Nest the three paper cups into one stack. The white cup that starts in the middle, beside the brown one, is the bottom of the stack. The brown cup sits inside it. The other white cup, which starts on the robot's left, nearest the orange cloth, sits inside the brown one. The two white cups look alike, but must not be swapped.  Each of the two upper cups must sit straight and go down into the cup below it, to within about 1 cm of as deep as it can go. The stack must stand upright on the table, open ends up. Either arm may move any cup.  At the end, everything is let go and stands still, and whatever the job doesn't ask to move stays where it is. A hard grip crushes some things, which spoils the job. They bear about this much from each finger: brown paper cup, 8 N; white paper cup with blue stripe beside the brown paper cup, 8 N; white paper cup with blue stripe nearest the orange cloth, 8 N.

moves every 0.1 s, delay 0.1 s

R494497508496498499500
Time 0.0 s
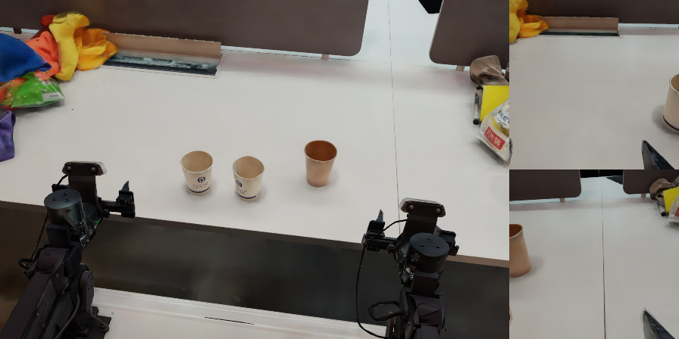C545 R573707423508520598599510489088 L425705446511520597599501488088

R488494516492495498500
R482484528489492496500
R477480536487491495500
R474484540485490495500
R474488539484490494500
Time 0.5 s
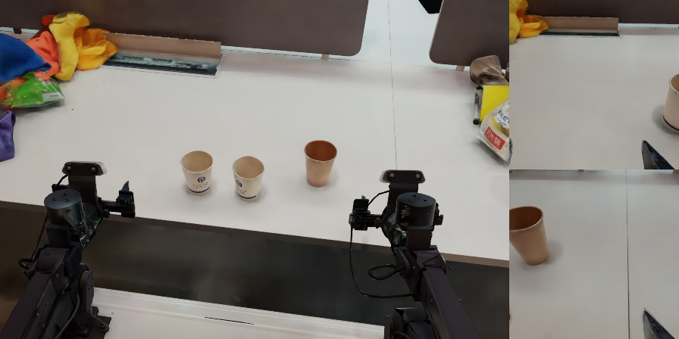C545 R563704436496544590600505503088 L424705446511520597599501488088

R474495538482489494500
R473498537481489495500
R473501535480489495500
R472502534480488495500
R474504531481488495500
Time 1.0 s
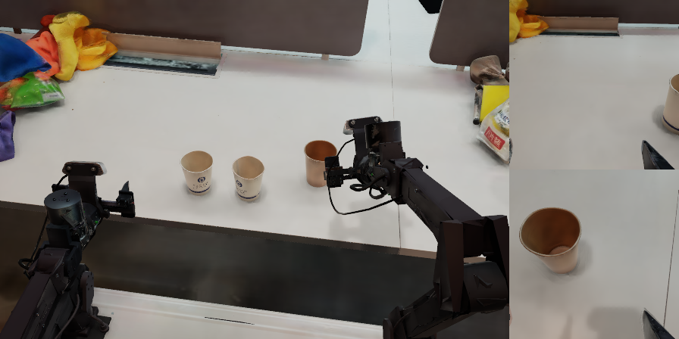C545 R550702456486570570598500520088 L425705446511520597599501488088

R476505528482489496500
R482505518487492497500
R488504510491494498500
R494501503495497499500
R498499500
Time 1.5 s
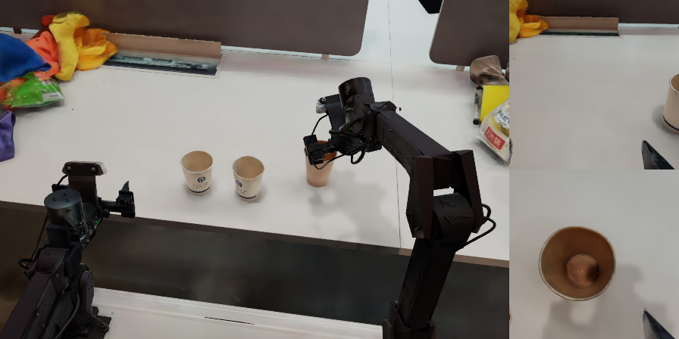C545 R542704466482582554595500531088 L424705446511520597599501488088

R499499498
hold
hold
hold
hold
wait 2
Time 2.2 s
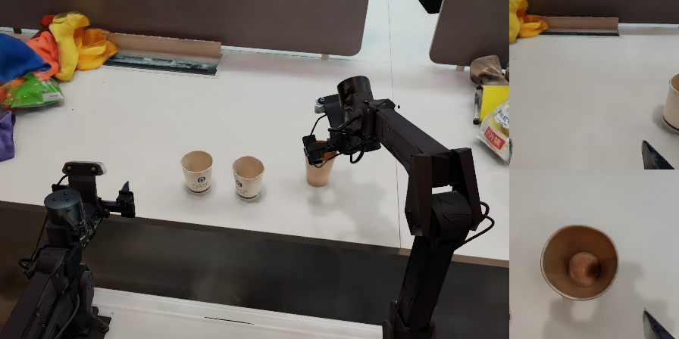C545 R542704466482583553595501531088 L424705446511520597599501488088

hold
R497504509
R493509518
R492516522
R493519522
R495517519
R497515515
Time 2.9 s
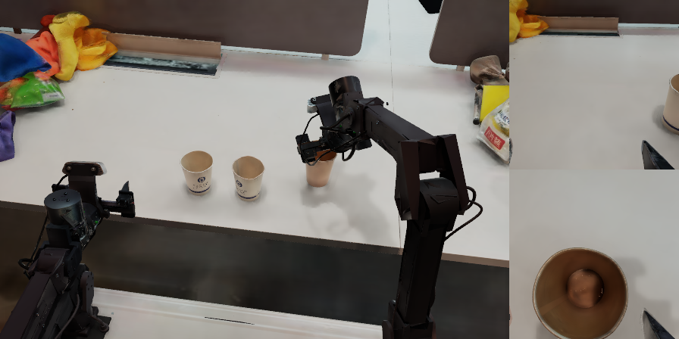C545 R539711474481583552595501532088 L424705446511520597599501488088

R498511511
R499508509
R500504506501501500495
R501501504501501500495
R501500502500501499495
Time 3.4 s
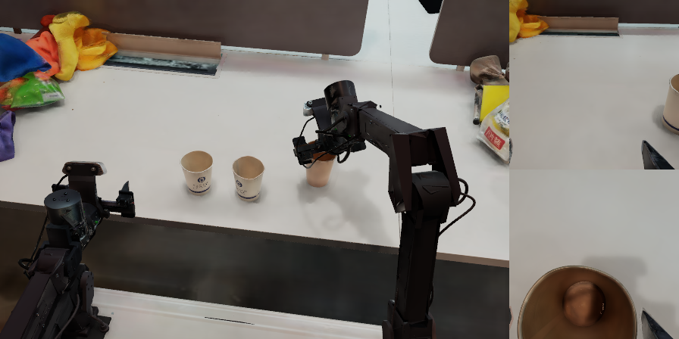C545 R538715476481583553594501533084 L424705446511520597599501488088

R501501502500501499495
R501502501500501499495
R501502500500501500495
R501501500500501500495
R501501500500501500495
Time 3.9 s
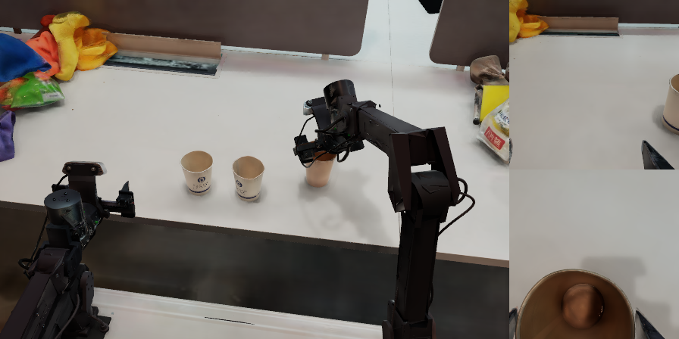C545 R538715477482583553595500532075 L424705446511520597599501488088

hold
hold
R500490500
R500481499
R494461497500497500500
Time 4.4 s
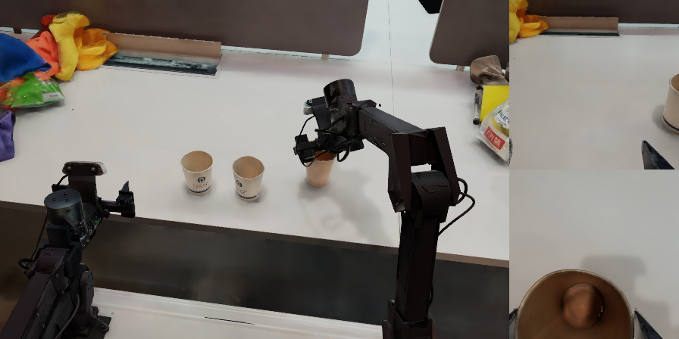C545 R538712477482583553595500531075 L424705446511520597599501488088

R489447493500494500500
R477447485500492500500
R466456476499491500500
R455472469498490500500
R450480466498491500500
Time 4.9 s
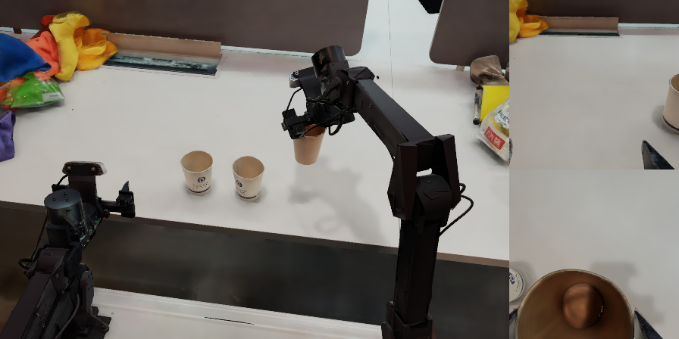C545 R525691471476582551590500543075 L424705446511520597599501488088

R455488470499494500500
R461492474500495500500
R475495483
R484496489500499500500
R494496495
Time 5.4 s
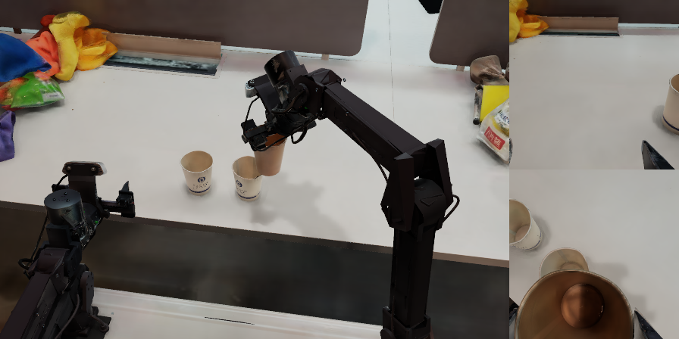C545 R507688460472583548586500551075 L424705446511520597599501488088

R499496499
R501498500
R501498500
R500498499
R500498499
R501498500
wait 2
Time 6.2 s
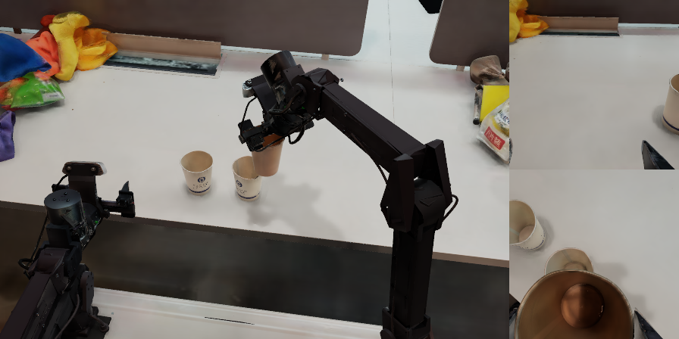C545 R506688460472583548586500551075 L424705446511520597599501488088

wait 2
R492500505
R483500511
R477505515
R477510514
R484520510
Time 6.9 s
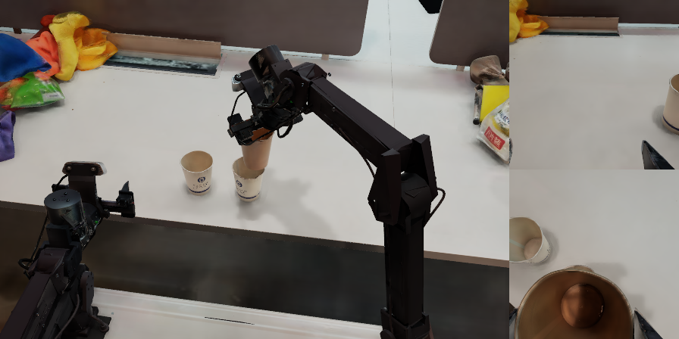C545 R499688465471583548586500551075 L424705446511520597599501488088

R491529506
R496534504
R497535504
R497530503
R497525503
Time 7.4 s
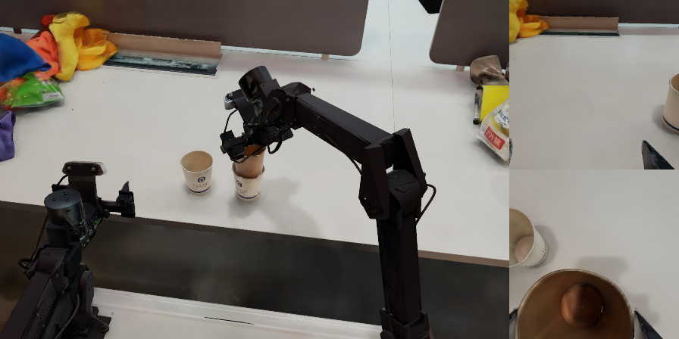C545 R497703466472584547586500551075 L424705446511520597599501488088

R498521503
R498519502
R499514502
R499512502
R499508502
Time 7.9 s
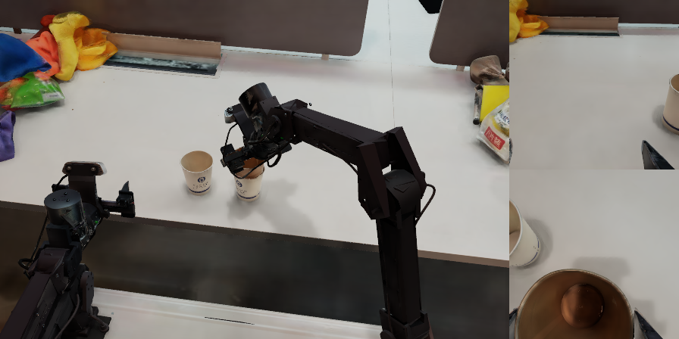C545 R497710466472583548586500551075 L424705446511520597599501488088

R499505501
R500503501
R500503501
R500504500
R500503500
R500503501
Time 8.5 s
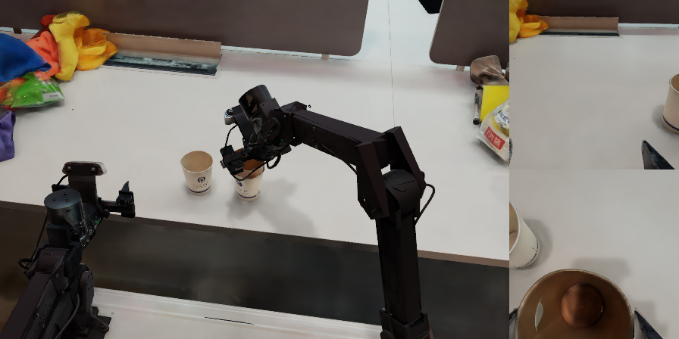C545 R497710466472583548586500551075 L424705446511520597599501488088

hold
hold
hold
hold
R500500500500500500513
R500500500500500500513
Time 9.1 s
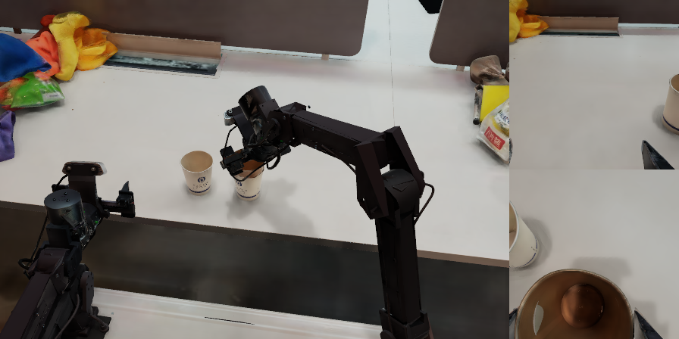C545 R497711466472583548586500551080 L424705446511520597599501488088

R503494496500500500508 L511497505494504502500
R506489492 L521493510489507504500
R516482483 L531485516486510506500
R524477477 L535485519484511507500
R537477470 L537489519482512507500
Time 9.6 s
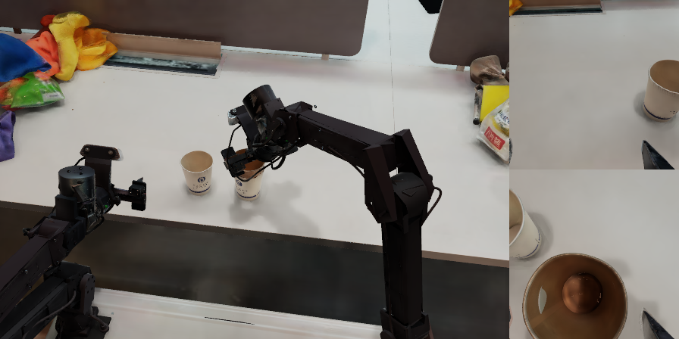C545 R501706461472583548587500550087 L436703451522542588597504474088

R546479466 L537495517481512507500
R551482464 L538499516480512508500
R552485463 L539501516479513508500
R547490466 L539503515479513507500
R540493471 L538505513479513507500
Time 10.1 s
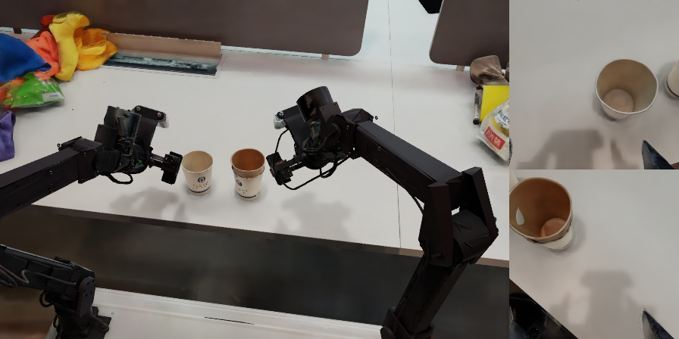C545 R526696445473582550587500548087 L454701461529571564589504455088

R527496479 L529505508483511506500
R517498485 L521504504488509504500
R507500491 L510502500493505502500
R501501494 L504501498497502501500
R499501496 L501499498
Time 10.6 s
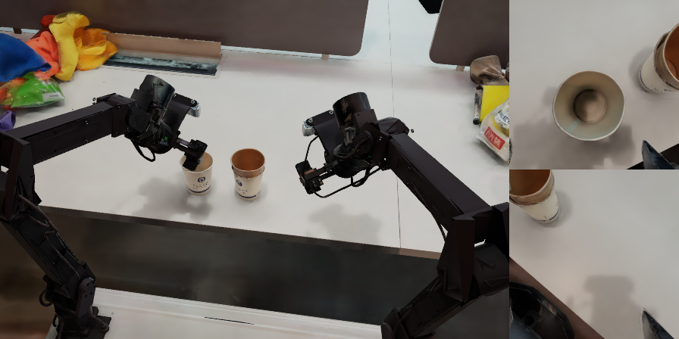C545 R534695440472583549587500549087 L463703464531583547584500445088

R499501497 L501499499
R499500497
R499500497 L501498499
R499500498
hold
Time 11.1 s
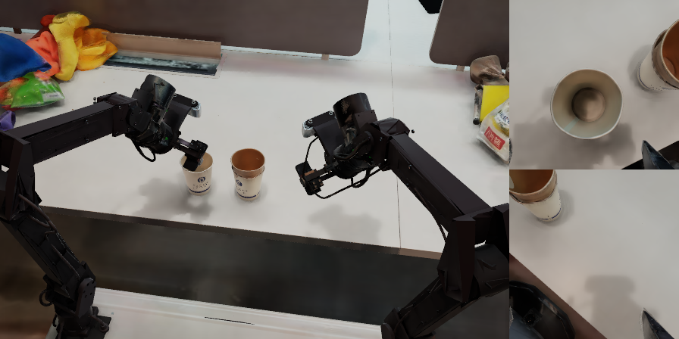C545 R534695439472583548587500550087 L464703464531583547583500445088

hold
hold
L505507505
L510515509
L512519513
L511520514
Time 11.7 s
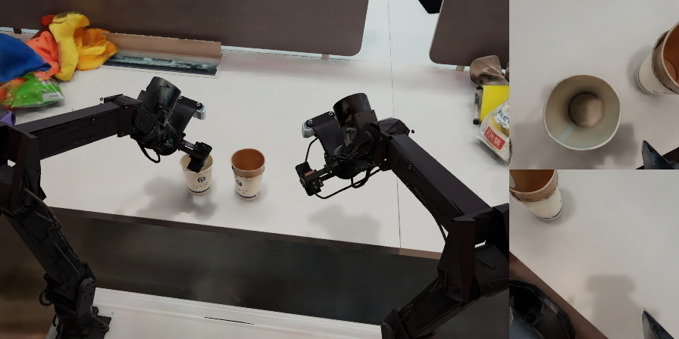C545 R534695439471583548586501550087 L466708466531583546583500444088

L509518513
L507516511
L505511508
L503508506
L502505503501500499495
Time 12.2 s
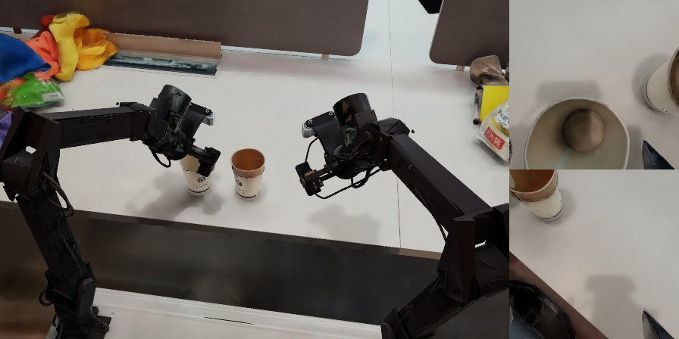C545 R534695439471583548586501550087 L469714470531583547583500444088

L501503501501500499495
L500502501500500500495
L500501501500500500495
L500501501500500500495
L500500500500500500495
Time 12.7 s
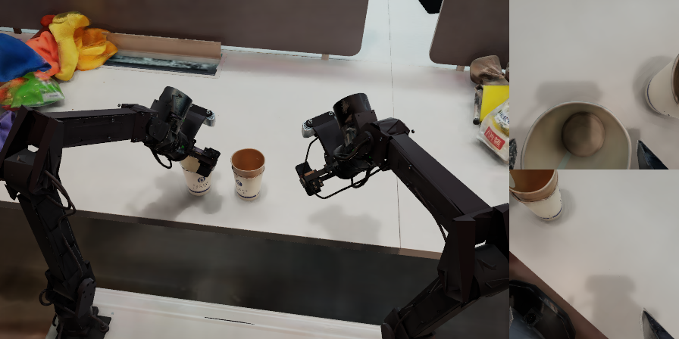C545 R534695439471583548586501550087 L470715470531583547583500444080

L500500500500500500495
L500500501500500500495
L500500501500500500495
L500500500500500500495
hold
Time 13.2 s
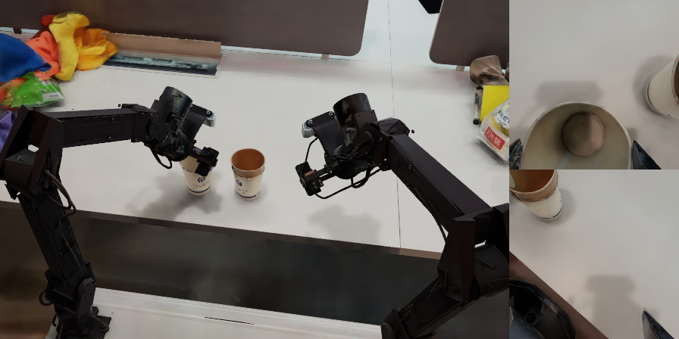C545 R534695439471583548586501550087 L470715470531583547583500444073

hold
L500491500
L500482500500500500508
L501464499500502500500
L501452497500504500500
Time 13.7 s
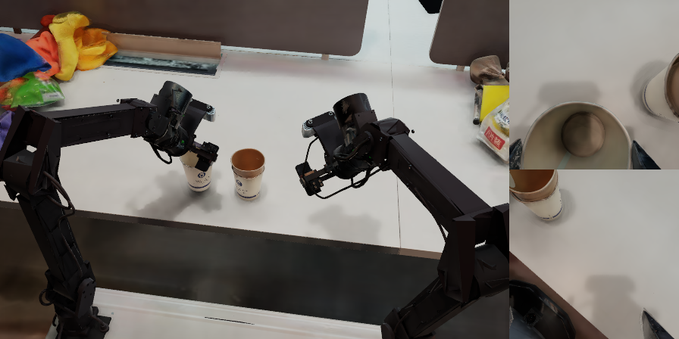C545 R534695439471583548586501550087 L470708471531583547583501444073

L506446493500506500500
L510448488498507500500
L521460482497507501500
L529472479497506501500
L532489478497505502500
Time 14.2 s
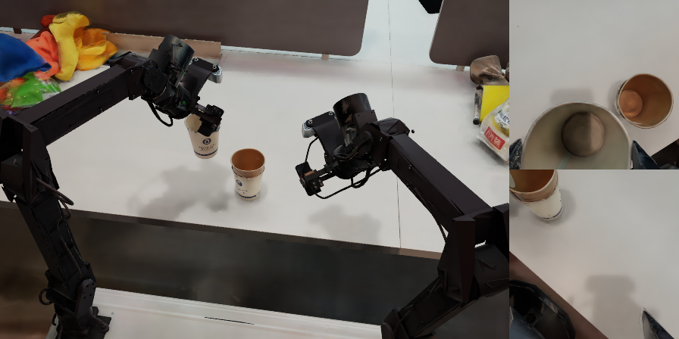C545 R534695439471583548586501550087 L479684467537581545576500435073

L531496480498503501500
L524500486
L516500491499500501500
L506500496
L501501498
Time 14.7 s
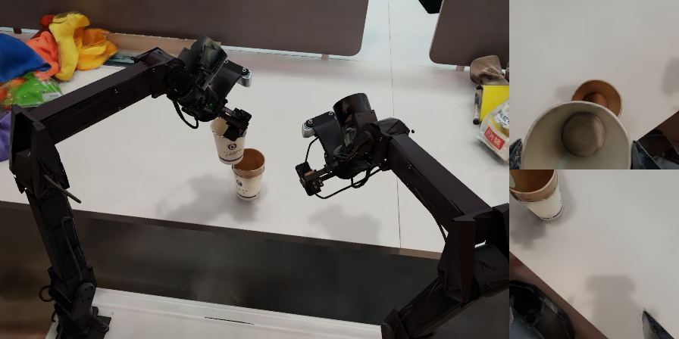C545 R534695439471583548586501550087 L490682461538582542574500433073

hold
hold
hold
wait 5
L509500504
L517500509
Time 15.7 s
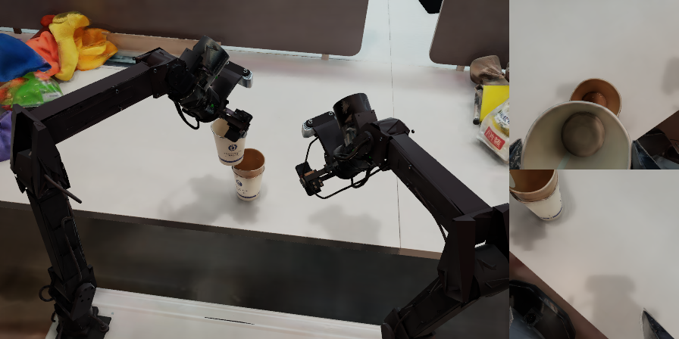C545 R534695439471583548586501550087 L490682462538583542574501433073

L522505511
L521509511
L514519508
L508528506
L504532504
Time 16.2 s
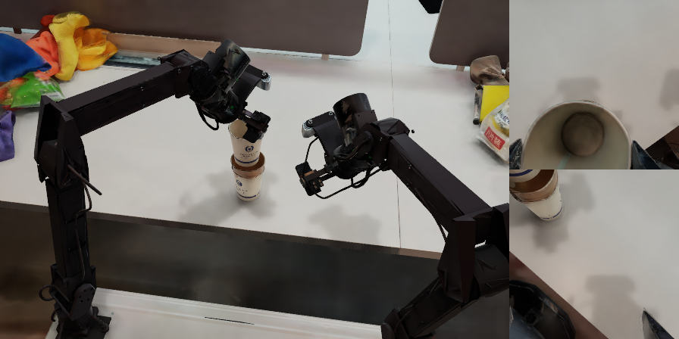C545 R534695439471583548586501550087 L498691465537584541574501433073

L503530503
L502525503
L501521503
L501516504
L501514503
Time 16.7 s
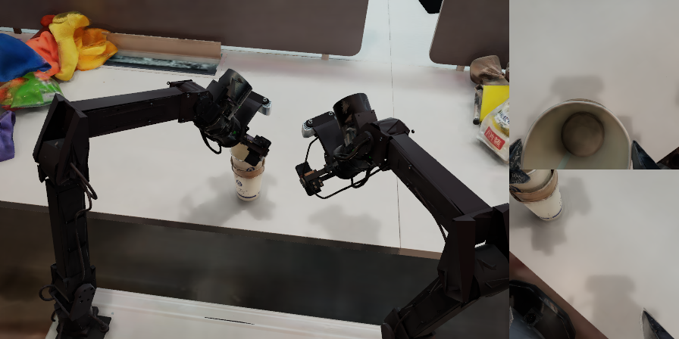C545 R534695439471583548586501550087 L498704465537583541574501433073

L502510502
L501508502
L501504502
L501502501
hold
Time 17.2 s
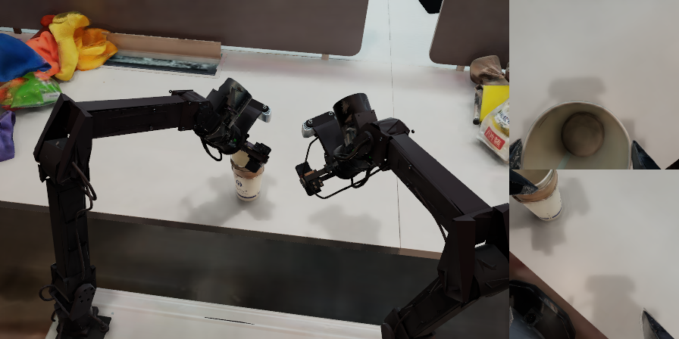C545 R534695439471583548586501550087 L499707466537583542574500433073

hold
hold
L500500501500501500515
L500499501500501500515
L497494497500500500509
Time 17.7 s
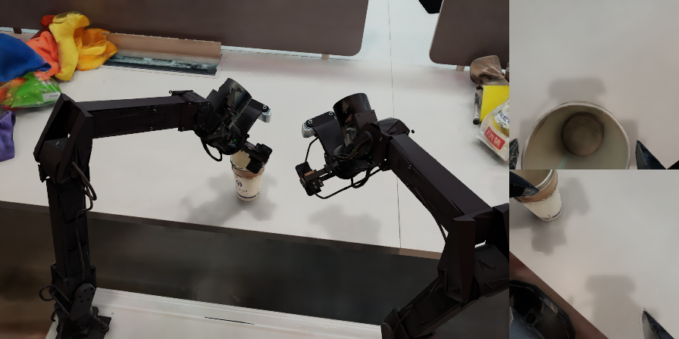C545 R534695439471583548586501550087 L498708466537583542574501433086

L494488494
L489477487
L484471482
L481468478
L479468477
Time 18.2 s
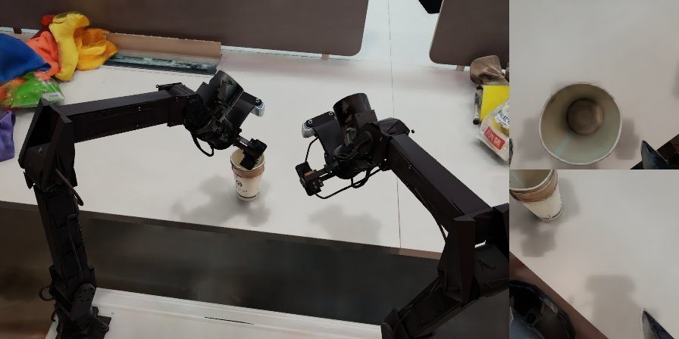C545 R534695439471583548586501550087 L493697460538582542574500433087

L484476482
L488484487
L493494493
L496497497
L498498499
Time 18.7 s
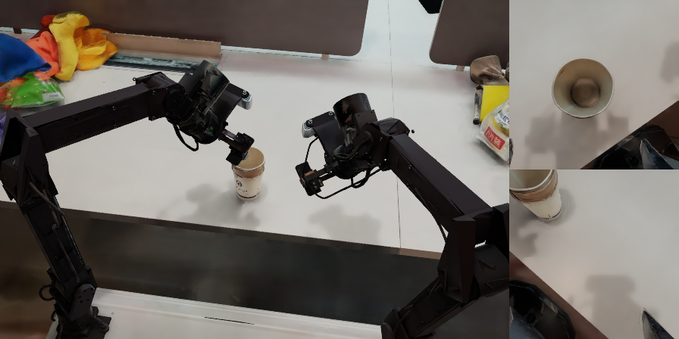C545 R534695439471583548586501550087 L489691455538583542574500433087

L499498499
L499498499
L499498499
hold
hold
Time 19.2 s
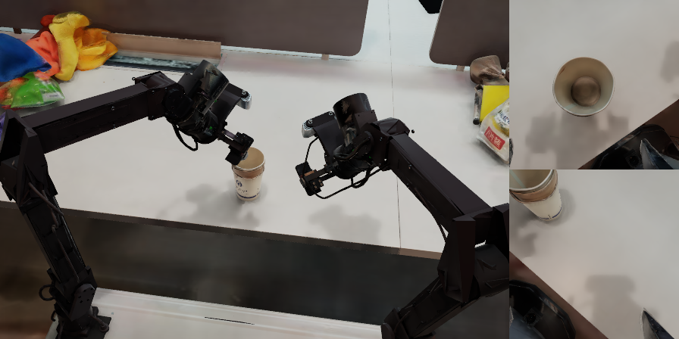C545 R534695439471583548586501550087 L488690455537583542574501433087

hold
hold
hold
hold
hold
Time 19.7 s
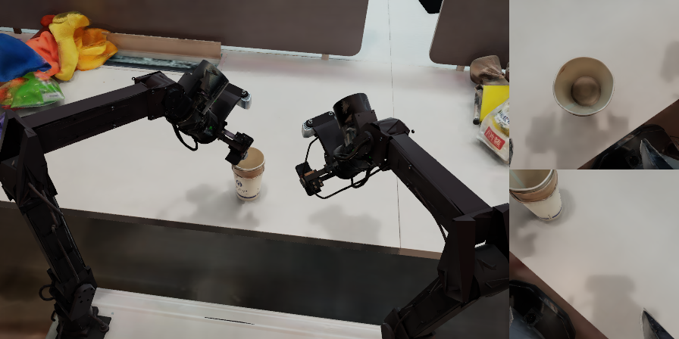C545 R534695439471583548586501550087 L488690455537583542574501433087

hold
hold
hold
hold
hold
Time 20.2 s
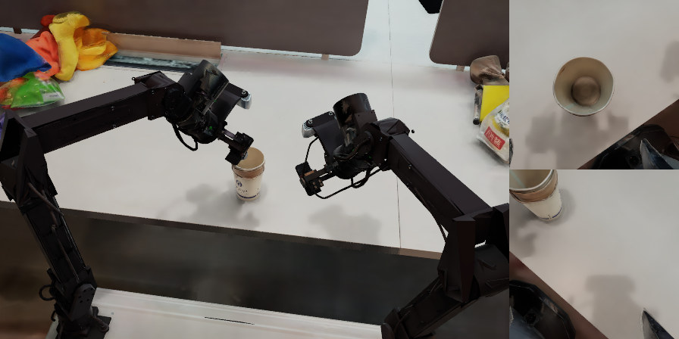C545 R534695439471583548586501550087 L488690455537583542574501433087

hold
hold
hold
hold
hold
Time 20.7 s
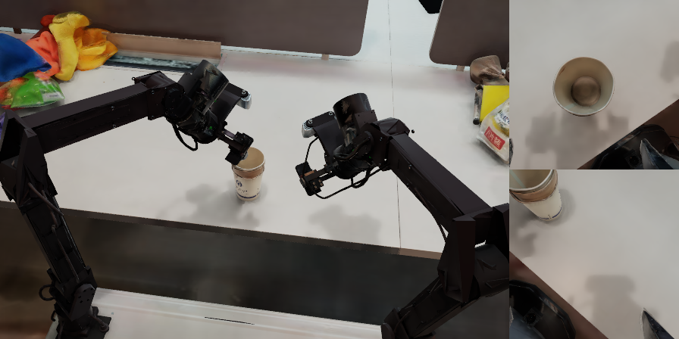C545 R534695439471583548586501550087 L488690455537583542574501433087

done
